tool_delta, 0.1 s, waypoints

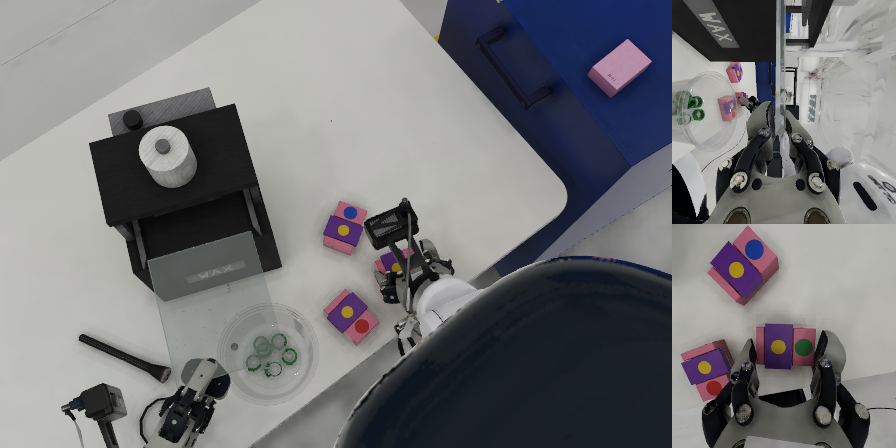R 99 1026 270, -23 82 52, 91 -1 41, 75. L -152 872 105, 41 0 91, 0 -100 0, 9. Camera 1052, 0 95 31, 100 0 0

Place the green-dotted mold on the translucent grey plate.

R552471436522504483481 L500499499499501500491
